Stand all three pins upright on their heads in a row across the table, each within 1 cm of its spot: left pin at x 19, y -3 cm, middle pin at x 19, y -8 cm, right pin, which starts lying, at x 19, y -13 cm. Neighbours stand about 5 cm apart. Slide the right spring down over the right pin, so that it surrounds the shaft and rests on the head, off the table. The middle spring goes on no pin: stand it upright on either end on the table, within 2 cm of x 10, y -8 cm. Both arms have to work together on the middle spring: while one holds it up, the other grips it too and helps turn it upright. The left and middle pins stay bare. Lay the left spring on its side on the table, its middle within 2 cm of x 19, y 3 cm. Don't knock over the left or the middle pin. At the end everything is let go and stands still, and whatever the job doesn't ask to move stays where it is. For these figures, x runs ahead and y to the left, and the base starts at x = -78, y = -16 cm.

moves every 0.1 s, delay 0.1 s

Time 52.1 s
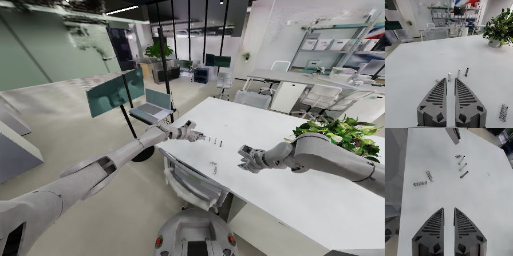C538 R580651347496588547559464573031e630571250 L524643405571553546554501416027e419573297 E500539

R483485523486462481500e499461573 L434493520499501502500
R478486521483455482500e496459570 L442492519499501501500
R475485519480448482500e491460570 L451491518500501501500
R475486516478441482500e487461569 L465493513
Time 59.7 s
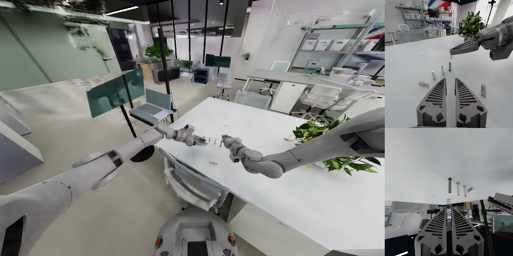C538 R563638401493538592400501492013e624548290 L530648391583551520524500403028e426571302 E500539

R499512500e498514497
R498509498
R498505499
R496501500
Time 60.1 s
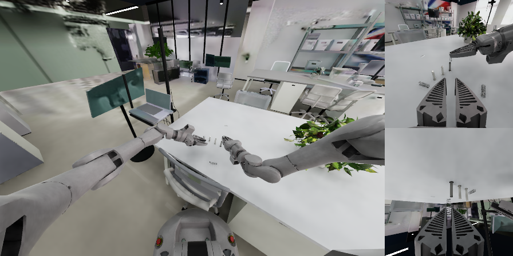C538 R564642401492536593400501491013e623553289 L530649391583551520524500403028e426571302 E500539

R496500501
R496499501
R496498501
R496498501
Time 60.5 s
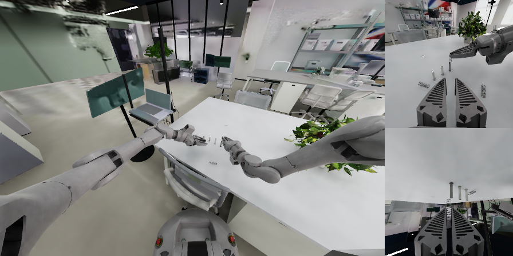C538 R564643401492536593400501491013e622554289 L530648391583551520524500403028e426571302 E500539

R496498501
R497498500
R498499500
hold
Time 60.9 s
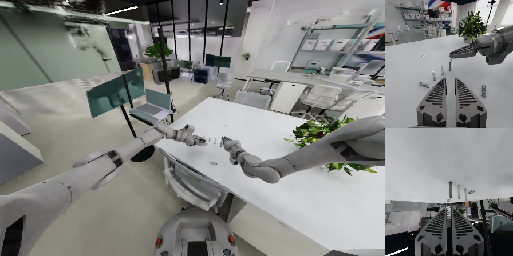C538 R563643401492536593400501491013e622554289 L530648391583551520524500403028e426571302 E500539

hold
R497500500
R495501500
R497501500
hold
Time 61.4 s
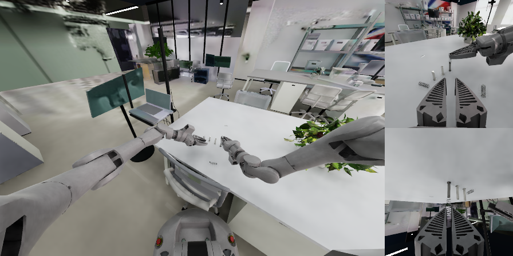C538 R562643401491536593400501490013e622554290 L530648391583551520524500403028e426571302 E500539

hold
hold
hold
hold
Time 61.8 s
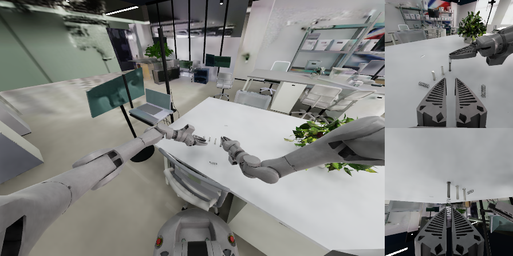C538 R562643401491535593400501491013e622554290 L530648391583551520524500403028e426571302 E500539

R501501501
R502502501
R501502501
hold
hold
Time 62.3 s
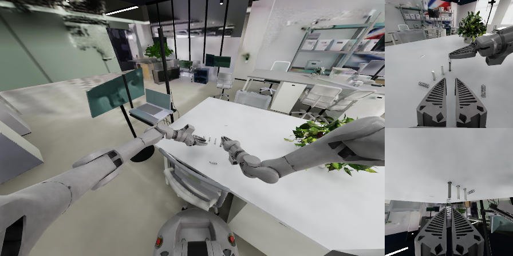C538 R562643401492535593400501491013e622554290 L530648391583551520524500403028e426571302 E500539

hold
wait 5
R499501499
R499502499
hold
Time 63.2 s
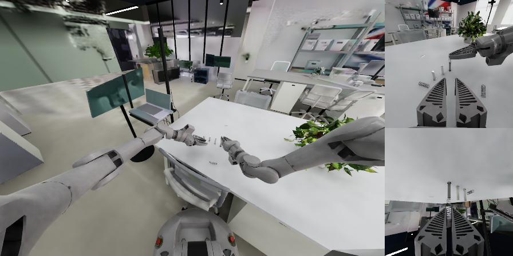C538 R562643401491535593400501490013e622555290 L530648391583551520524500403028e426571302 E500539

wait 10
R499501500
R499502500
R500502500
R500502500
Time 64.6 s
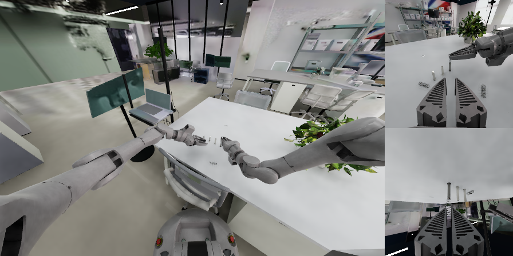C538 R562644401492535593400501491013e621555290 L530648391583551520524500403028e426571302 E500539

R499502500
R499502499
R499502499
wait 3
R500502500
R500503500
hold
